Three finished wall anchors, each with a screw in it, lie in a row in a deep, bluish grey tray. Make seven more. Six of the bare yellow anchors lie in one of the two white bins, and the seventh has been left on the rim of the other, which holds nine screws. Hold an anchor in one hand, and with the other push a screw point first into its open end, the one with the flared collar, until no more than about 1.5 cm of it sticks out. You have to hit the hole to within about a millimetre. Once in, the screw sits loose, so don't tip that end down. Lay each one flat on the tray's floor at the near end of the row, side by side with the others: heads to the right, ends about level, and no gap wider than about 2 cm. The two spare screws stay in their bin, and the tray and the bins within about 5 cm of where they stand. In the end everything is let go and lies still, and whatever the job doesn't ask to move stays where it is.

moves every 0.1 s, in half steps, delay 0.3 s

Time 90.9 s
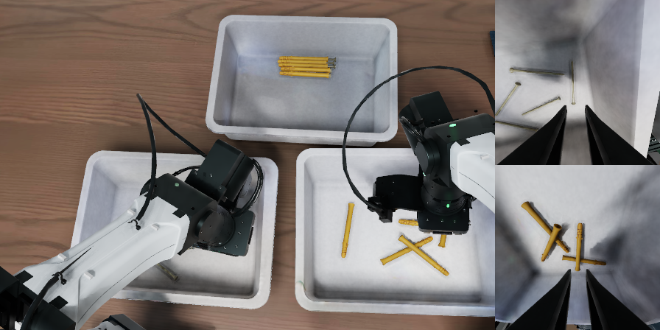C568 R559704307516599496512502599020 L477704302513598512596491475025

hold
hold
hold
hold
hold
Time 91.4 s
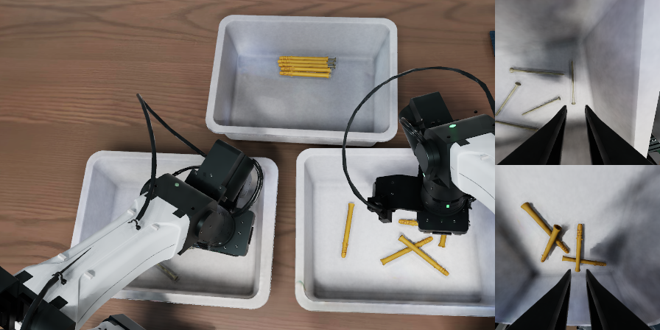C568 R559705307516599496512502599020 L477704302513598512596491475025

R501506502500502500500 L498508501
R504514503500506500500 L498516501
R505526502500508500500 L496530497500498500500
R508536498497510499500 L495536496
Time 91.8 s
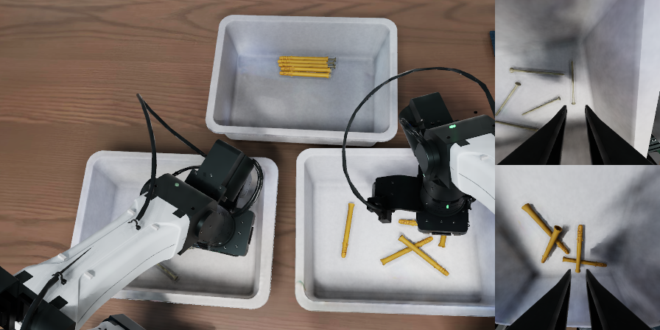C568 R558705307515599496512502599020 L477704303513598513596490475025

R509528495497512499500 L495528496
R507524496497510499500 L495524496
R504522500500508500500 L497522499
R504522500500506500500 L496522497
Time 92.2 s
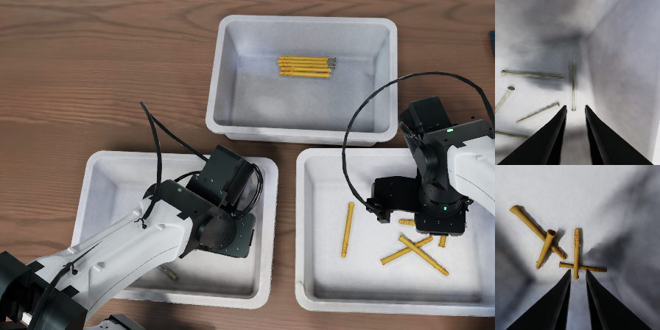C568 R559709308515599496514502599020 L477709303513598513596490475025

R504522495497506499500 L495520496
R504516498 L498514496
R504514498 L498514496
R504514498 L499516498
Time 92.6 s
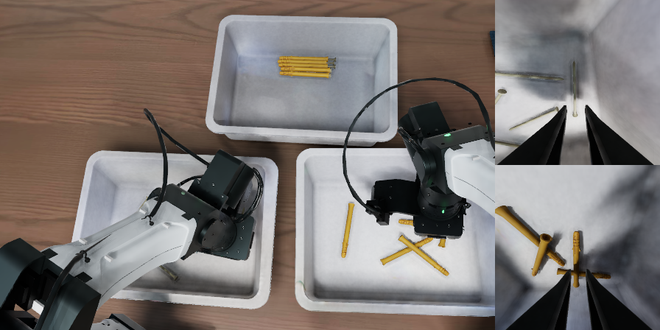C568 R559713308514599496515501599020 L477713303513598513597490476025

R504514498 L498516496
R504510498 L498512496
R504506498 L498506496
R504502498
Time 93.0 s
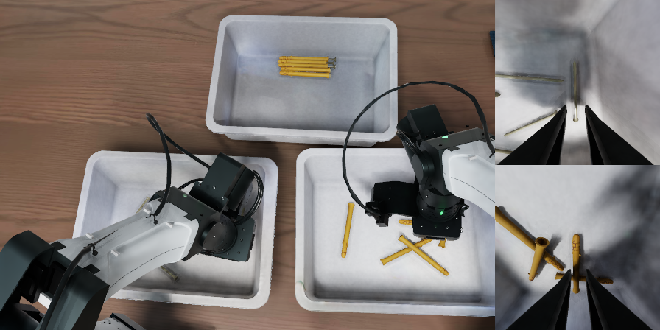C568 R559715308515599496515502599020 L477715303513598513597490476025

R504502498
R504502498
R504502498
hold
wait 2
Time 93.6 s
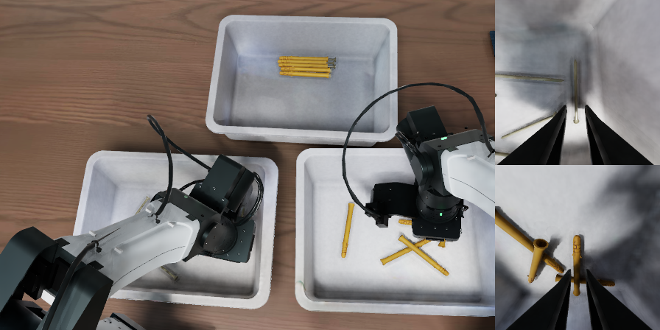C568 R559715308515599496516502599020 L477715302513598513597490476025

hold
hold
R500500500500500500480 L499504498498500501475
R500500500500500500480 L499504498498500501475
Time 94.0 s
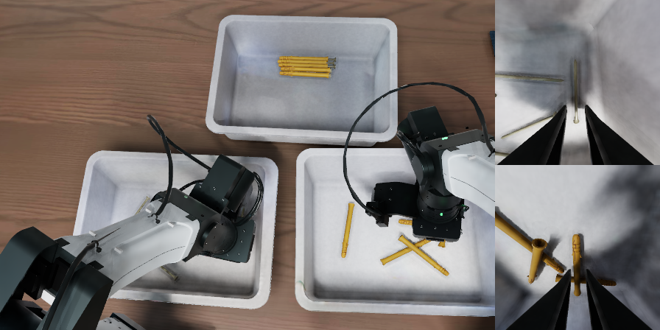C568 R559715308515599495517502598020 L477715302513598513597490476025

R500500500500500500494 L499502498498500501493
R501500502500500500494
R498490505504500500494 L502492504504500498500
R498478510510500502494 L506482506506500494500
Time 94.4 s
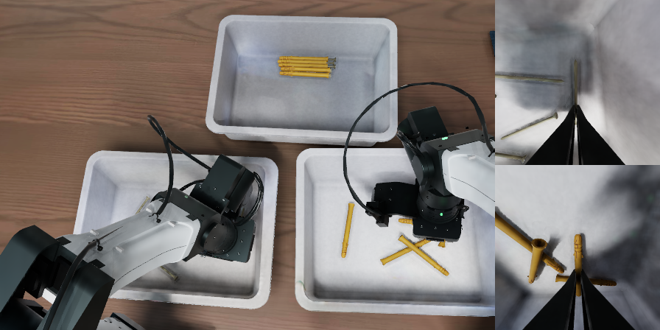C568 R559715307515599495518502598007 L476716303513598513597491476002

R497464515514500501494 L508470511510500493499
R494450519518502504494 L510456515513500491499
R492428523515512503494 L513432516514502493499
R489412522511522503494 L515414515513506495499
R482384534512536505494 L528382531521518498499
R475362543515546508494 L541356544530526497499
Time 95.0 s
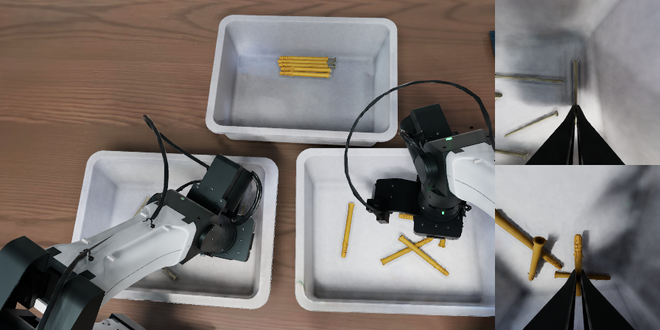C568 R559711308514599498519499598007 L476712302514598515596490476002

R472366545517552507494 L547354545537536501499
R469378544517556507494 L543362543539538504499
R472416537515558508494 L538398537537538510499
R470448534511558508494 L535426536537538514499
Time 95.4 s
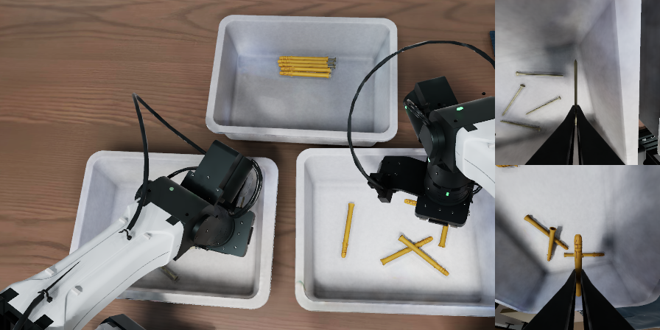C568 R558694310513599494539501592007 L479696304515597519594492467002

R470474525506558506494 L532450531537538519499
R471484522503558505494 L530460531538536521499
R469486523505556504494 L532464535539534522499
R470484525505556504494 L532468535538532525499
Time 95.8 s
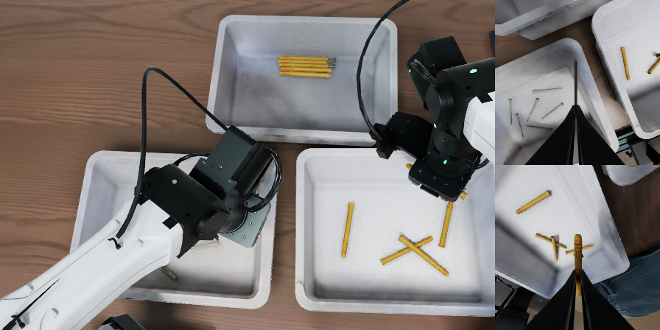C568 R555685315510599495564498577007 L484687307514595529586503449002

R470484525505556504494 L532470535539530527499
R469484523505556504494 L530468536540528529499
R469484523504556503494 L529468534541526530499
R469486523504558503494 L529466534541524530499
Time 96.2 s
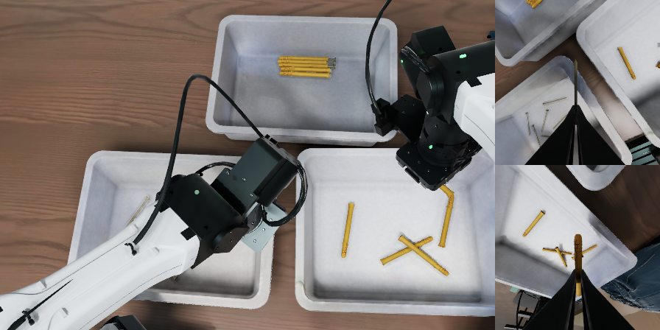C568 R552685318507599492583499556007 L489686310510591541575521437002

R470486525504558503494 L529466534542522532499
R471486522504558503494 L529464534543520534499
R469484523504556503494 L529464534544518536499
R469484523503556501494 L532462535546516535499
